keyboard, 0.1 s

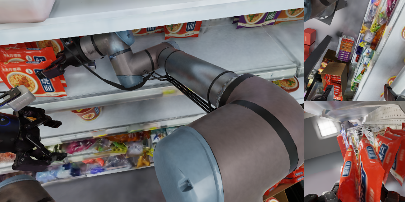R -378 406 401, -93 32 -15, -7 25 97, 67. L -245 409 154, 45 87 20, -40 0 92, 87. Camera 511, -3 84 55, 100 4 0

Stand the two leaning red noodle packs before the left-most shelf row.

R> a19 k1 x38
